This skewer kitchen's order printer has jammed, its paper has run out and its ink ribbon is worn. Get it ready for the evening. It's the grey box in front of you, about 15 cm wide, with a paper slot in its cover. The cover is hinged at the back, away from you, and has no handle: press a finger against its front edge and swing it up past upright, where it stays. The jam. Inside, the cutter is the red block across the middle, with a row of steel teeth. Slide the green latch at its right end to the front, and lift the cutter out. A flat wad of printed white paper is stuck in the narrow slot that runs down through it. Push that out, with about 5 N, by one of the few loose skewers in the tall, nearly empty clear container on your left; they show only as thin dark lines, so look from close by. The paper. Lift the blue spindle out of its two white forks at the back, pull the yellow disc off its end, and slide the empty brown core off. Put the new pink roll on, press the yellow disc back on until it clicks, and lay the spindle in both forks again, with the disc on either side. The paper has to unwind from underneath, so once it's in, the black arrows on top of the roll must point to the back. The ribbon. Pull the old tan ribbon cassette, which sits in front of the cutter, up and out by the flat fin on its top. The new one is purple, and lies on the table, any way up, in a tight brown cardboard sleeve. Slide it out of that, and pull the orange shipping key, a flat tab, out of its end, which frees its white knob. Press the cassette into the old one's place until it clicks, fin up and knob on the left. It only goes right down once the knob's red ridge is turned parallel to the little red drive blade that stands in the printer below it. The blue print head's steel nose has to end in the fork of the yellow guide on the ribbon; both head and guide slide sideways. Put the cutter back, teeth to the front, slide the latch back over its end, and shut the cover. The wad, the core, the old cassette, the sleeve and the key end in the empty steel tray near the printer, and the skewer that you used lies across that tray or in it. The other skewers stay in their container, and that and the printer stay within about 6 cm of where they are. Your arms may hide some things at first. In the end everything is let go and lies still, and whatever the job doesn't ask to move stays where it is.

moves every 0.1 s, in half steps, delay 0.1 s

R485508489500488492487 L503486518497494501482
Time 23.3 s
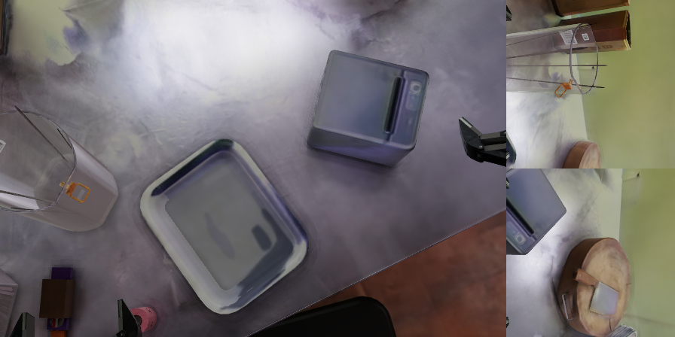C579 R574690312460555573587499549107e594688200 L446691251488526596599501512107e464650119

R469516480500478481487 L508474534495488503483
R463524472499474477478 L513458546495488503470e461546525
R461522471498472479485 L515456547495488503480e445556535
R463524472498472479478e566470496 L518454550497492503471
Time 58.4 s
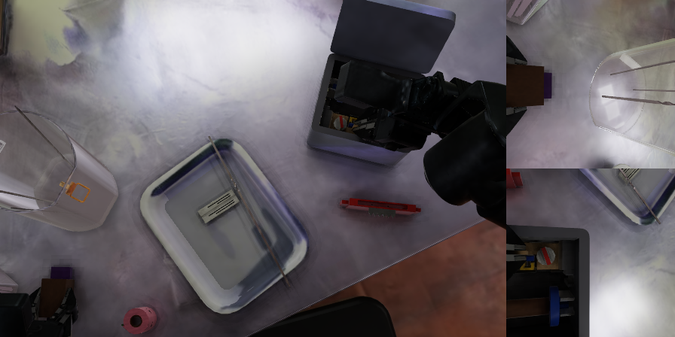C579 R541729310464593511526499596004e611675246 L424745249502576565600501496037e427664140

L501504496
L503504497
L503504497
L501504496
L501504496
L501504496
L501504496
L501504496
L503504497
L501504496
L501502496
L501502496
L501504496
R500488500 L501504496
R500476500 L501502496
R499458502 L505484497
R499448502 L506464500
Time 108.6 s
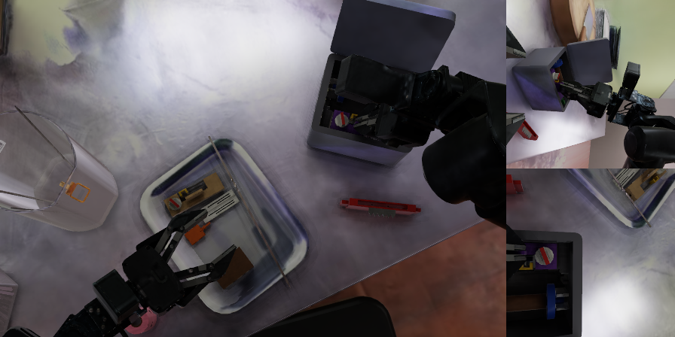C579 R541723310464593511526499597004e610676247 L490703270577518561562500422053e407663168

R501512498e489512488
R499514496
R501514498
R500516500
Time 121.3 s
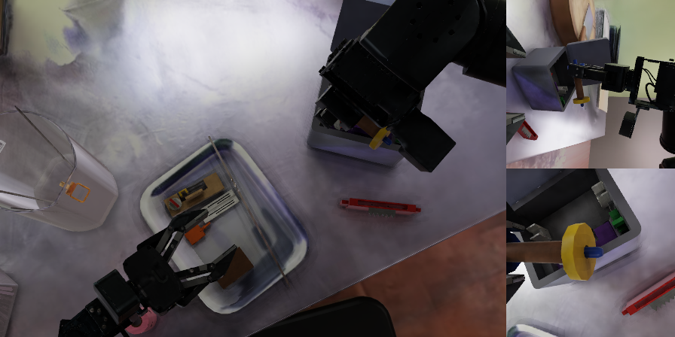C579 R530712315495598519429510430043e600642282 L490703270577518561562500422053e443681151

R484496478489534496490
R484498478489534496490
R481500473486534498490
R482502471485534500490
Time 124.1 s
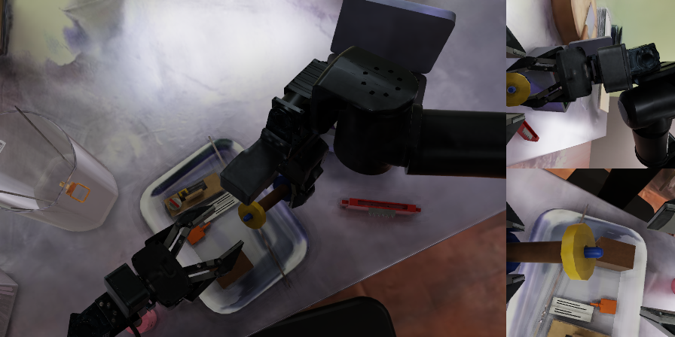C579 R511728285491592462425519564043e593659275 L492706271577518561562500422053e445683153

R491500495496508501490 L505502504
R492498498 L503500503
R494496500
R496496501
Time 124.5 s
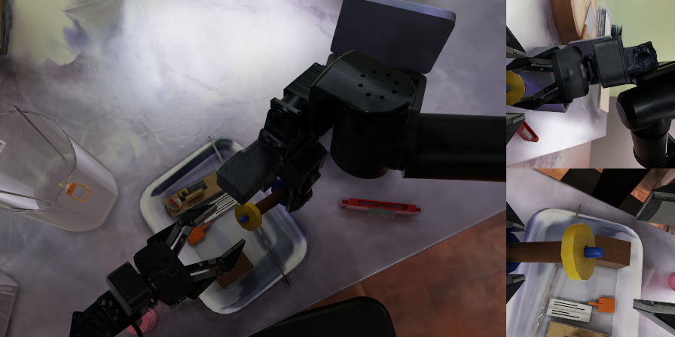C579 R510729284490591461428521566043e592660275 L492706272577518561562500422053e445683154

R497494501
R497494503
R497496501
R497496501
R497496501
R499496502
R497496501
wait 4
L509510505
L517518512
L512512508
L510508507
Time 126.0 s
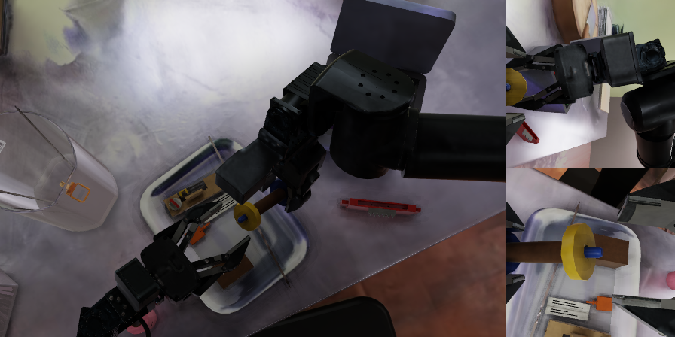C579 R510729284489591461428520567043e592660275 L495709273577517561562500422053e446684156

L512512508
L515512507500498500500
L507508504
L507506504e486500506
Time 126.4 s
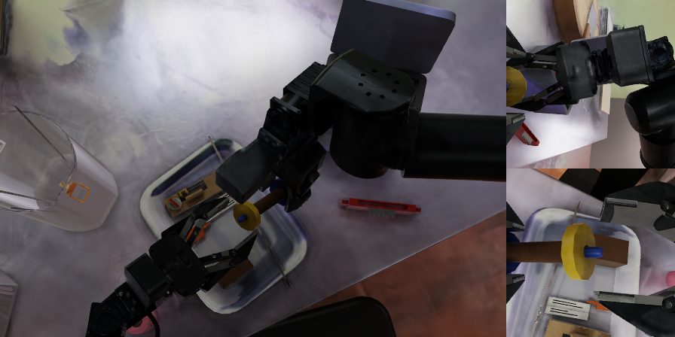C579 R510728284489591461428520567043e592660275 L497710274576518562563500422053e447685157

L507508504e484500510
L510510503
L511512506
L507508504
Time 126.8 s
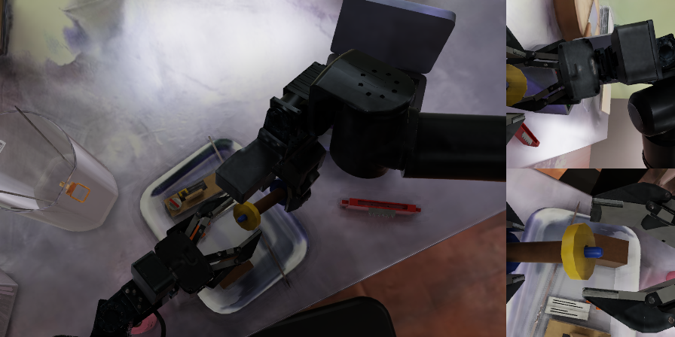C579 R510728284489591461428520567043e592660275 L498712275576518562563500422053e446685158

L504504501500500500460
L500500500500500500460
L500500500500500500460
L500500500500500500460
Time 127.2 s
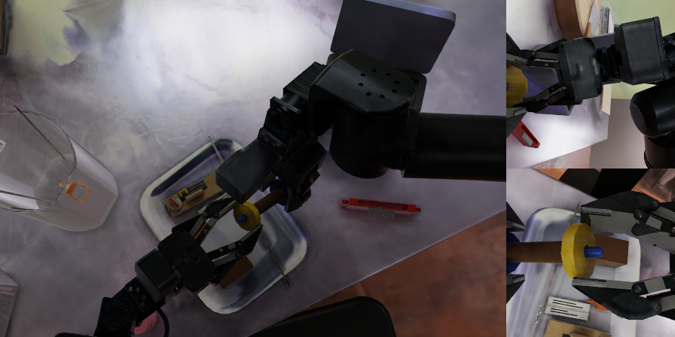C579 R510728284489591461428520567043e592660275 L499713276576517562563500423041e446686159

L500500500500500500460
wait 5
L495496496
L490490491
L487488489
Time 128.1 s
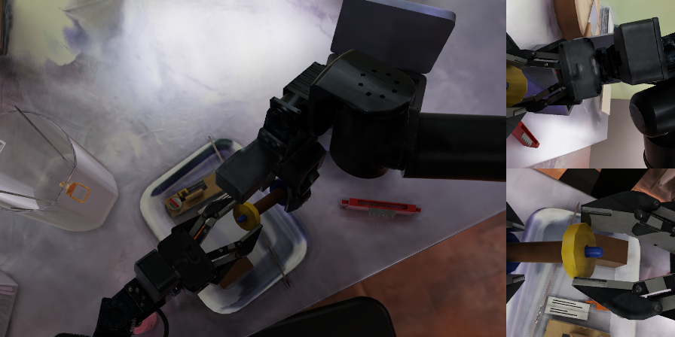C579 R509728284489591461428520567043e592660275 L498712276576517562563500423041e446685158

L487488489
L471476478
L456466467497500503490
L443490474486498517490
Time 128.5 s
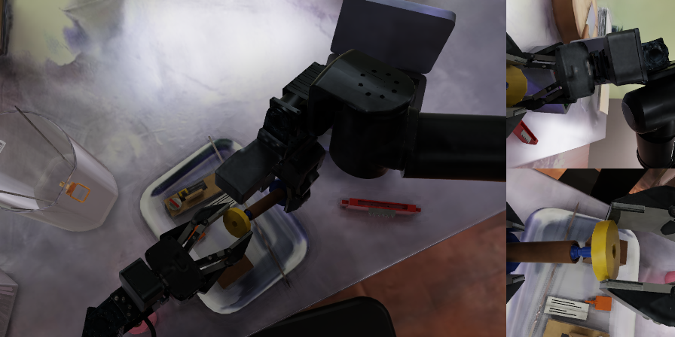C579 R509728284489591461428520567043e592660275 L494708272576517562563500423041e443683155

L435514486477496526490
L435522494476494528490
L438524497478494529490
L440524496476496528490
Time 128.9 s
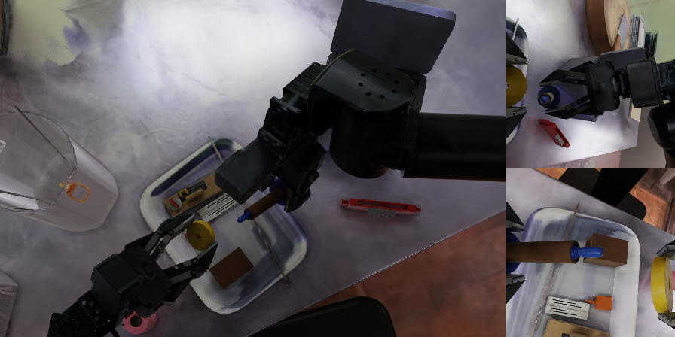C579 R509728284489591461428520567043e592660275 L480713269568543559566498425041e434678153

L440522498476496528490
L439524500476496530490
L441526500476496528490
L446530500478496529490
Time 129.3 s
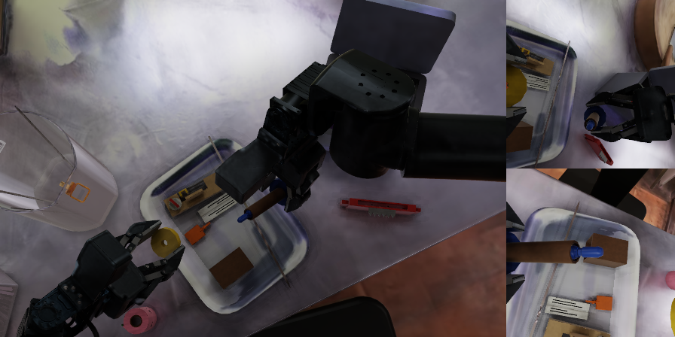C579 R509728284489591461428520567043e592660275 L468719268555567551570498428041e426677159

L446540498476496528490
L470524501486498517490
L475532500490498512490
L469554492487498515490
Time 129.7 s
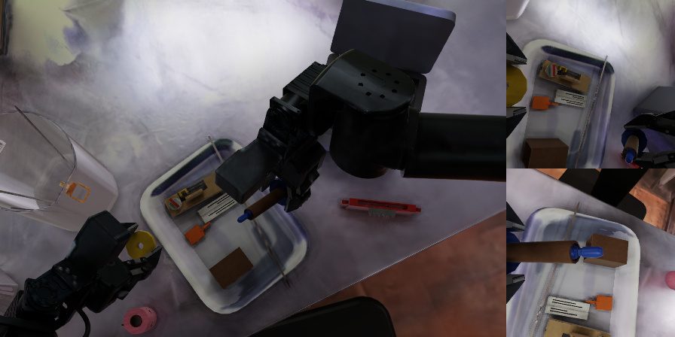C579 R509728284489591461428520567043e592660275 L460725268544578544571499430041e421676166

L465562491484498518490
L477560493488498513490
L484554497493498508490
L489548494494500506490
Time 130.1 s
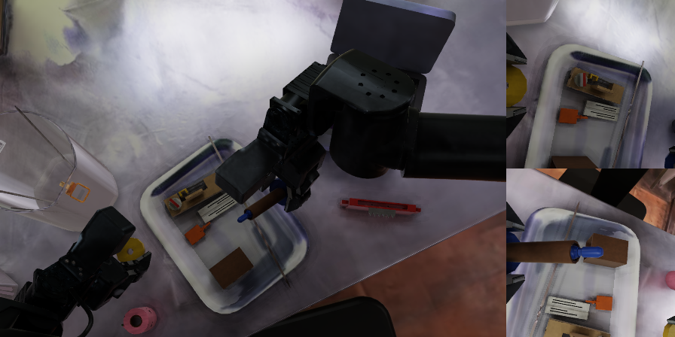C579 R509728284489591461428520567043e592660275 L455737266535586538573500431041e419676169

L491538495496500505490
L492528498497500503490
L495524496
L498512499
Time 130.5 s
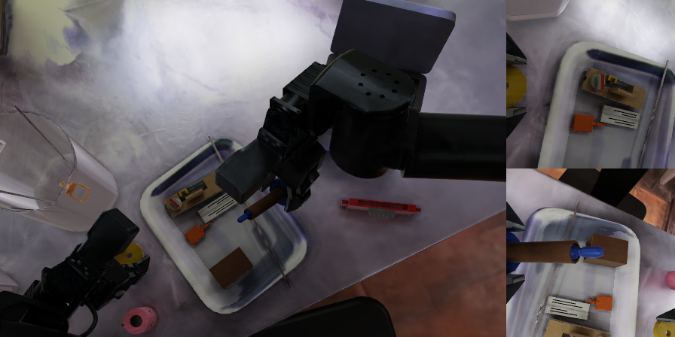C579 R509728284489591461428520567043e592660275 L453744266533588535573500431041e420677170

L498512499499498502490
L498514499
L501516498
L499516497
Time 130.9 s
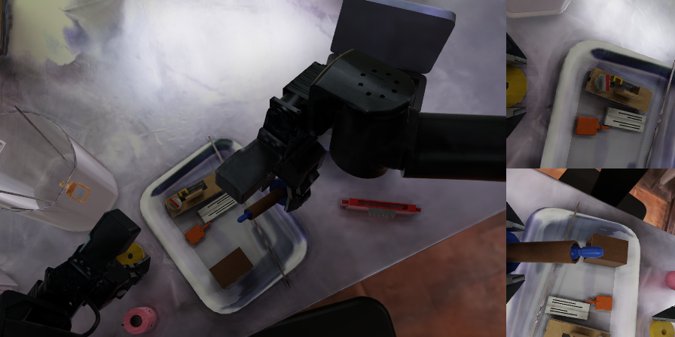C579 R509728284489591461428520567043e592660275 L453747266532588535573501432041e421678170

L499516497
L499512497
L501506498497500501514
L500502500499500502511
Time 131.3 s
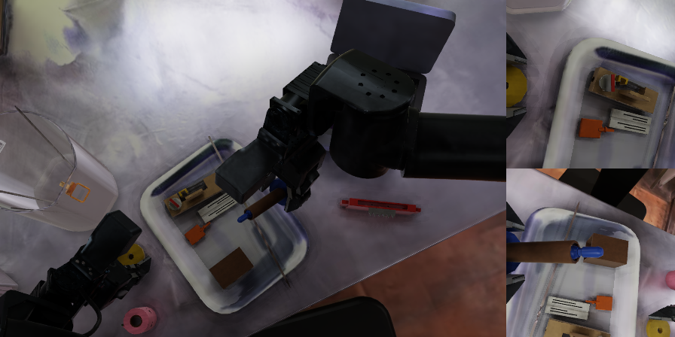C579 R509728284489591461428520567043e592660275 L453749265532588535573501432042e421678170

L500500500500500500509
hold
hold
hold
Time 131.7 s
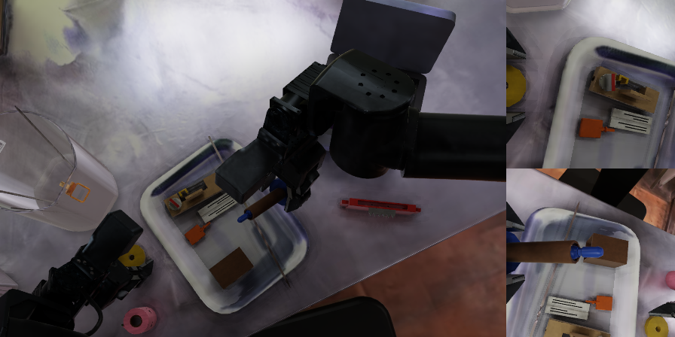C579 R509728284489591461428520567043e592660275 L453749265532588535573501432051e421678171

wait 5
L498456499
L497410497
L499386504504502499500
L506386502505502497500
L536400507513504492495
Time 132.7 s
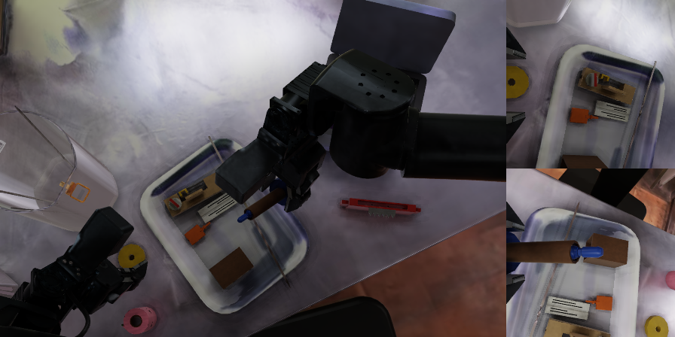C579 R509728284489591461428520567043e592660275 L453732264533588534573499432051e418675170

L565414514519508485495
L575444507518508483491
L571462508517508485493
L570472505514506483500
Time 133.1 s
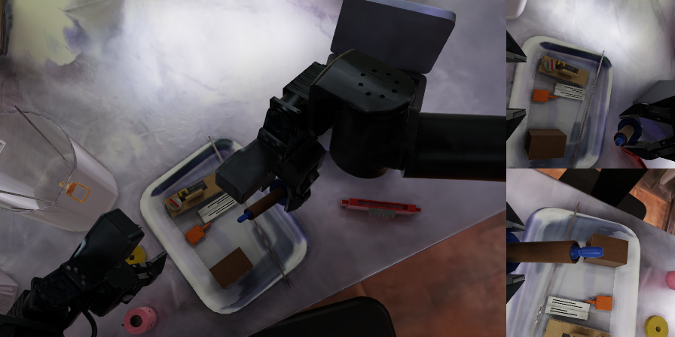C579 R509728284489591461428520567043e592660275 L465717266543580542570501428044e420676169

L546484502507504490500
L546484502509504490494
L559476506515506486494
L572474506514508481500
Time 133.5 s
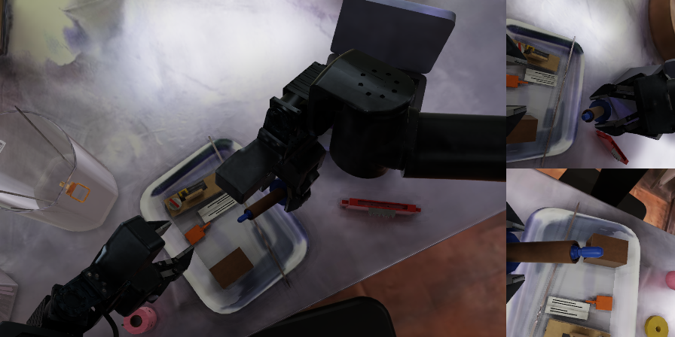C579 R509728284489591461428520567043e592660275 L476713267551572547567501426038e424679167

L544486501507504490500
L544496508506502494500
L560500517509504490500
L564500518510506488500
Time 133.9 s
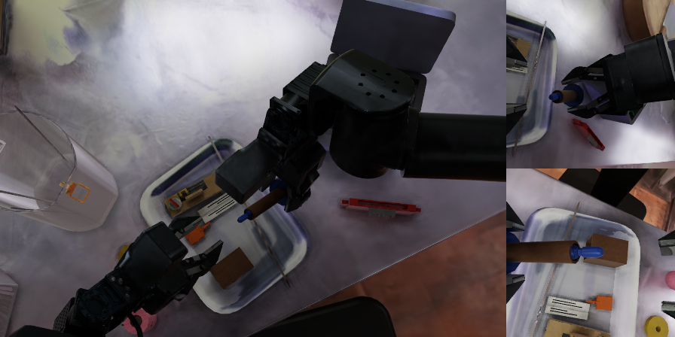C579 R509728284489591461428520567043e592660275 L488710270559563551564501423036e429682167

L548516521504502495500
L536526524
L531524522
L524518518
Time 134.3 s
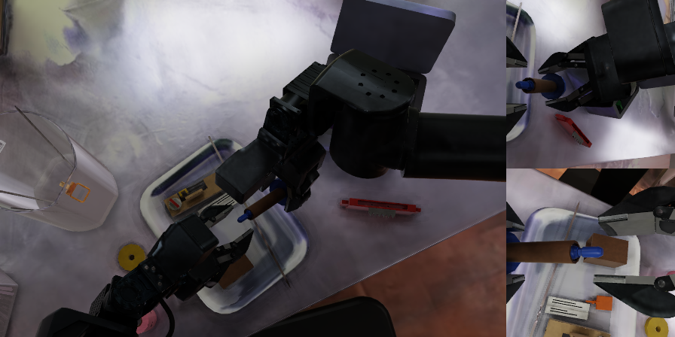C579 R509728284489591461428520567043e592660275 L495713273561560551564501423036e433685170

L519514514
L515512513
L513510511
L512508510
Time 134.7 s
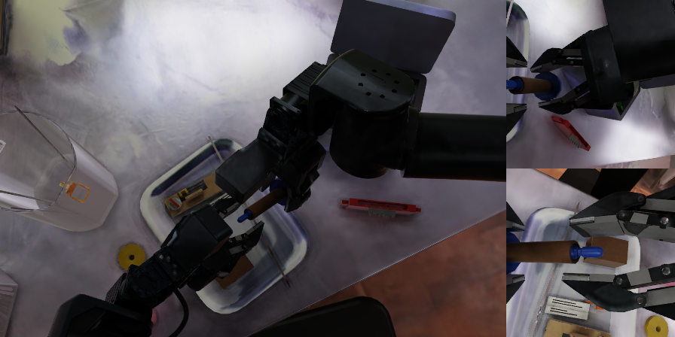C579 R509728284489591461428520567043e592660275 L499717276561560551563501423036e436686173

L512508510
L510508509
L510508507
L506504506
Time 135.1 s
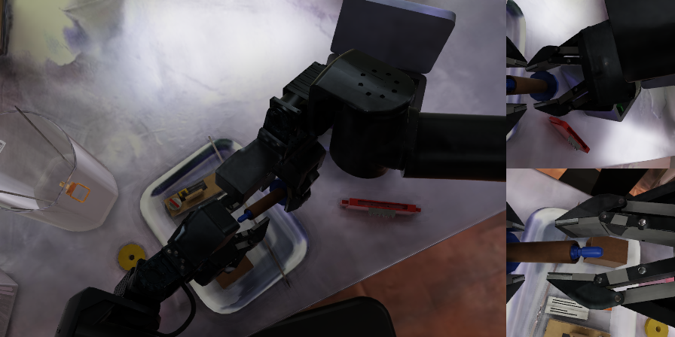C579 R509728284489591461428520567043e592660275 L501718277561560551563501423036e437687174

L503500503502500501464
L501500503502500501464
L502502501500500500477
L503502499500500500483
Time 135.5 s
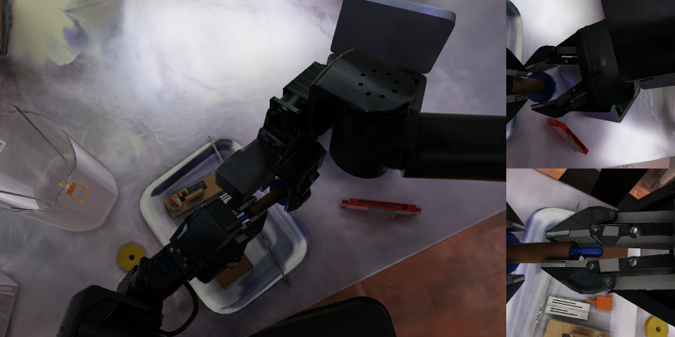C579 R510728284489591461428520567043e592660275 L501718278561560552563502423017e437687175

L501502498500500500483
L501502498500500500483
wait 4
L487490489
L475476480
